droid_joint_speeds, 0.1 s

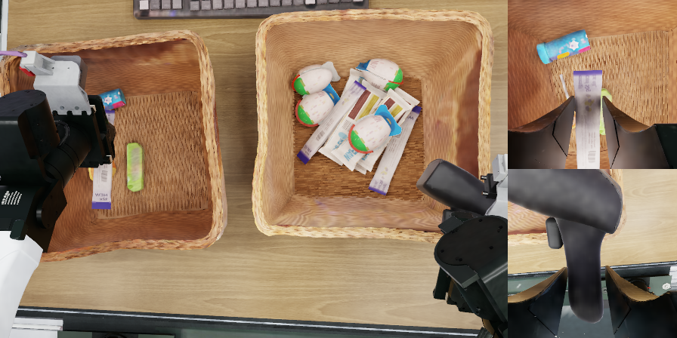R joints 35 72 81 -79 15 37, 205 -192 236, 40 -3 -92, -7 -100 0, 40. L joints 0 86 58 -24 1 0, 366 308 108, 59 -1 -81, 0 -100 1, 29. Camera 286 -11 855, 3 11 -99, 2 -99 -11

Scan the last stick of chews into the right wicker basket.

[0.00, 0.00, 0.00, 0.00, 0.00, 0.00, 1.00, -0.28, -0.14, 0.17, -0.26, -0.05, -0.06, 0.70]
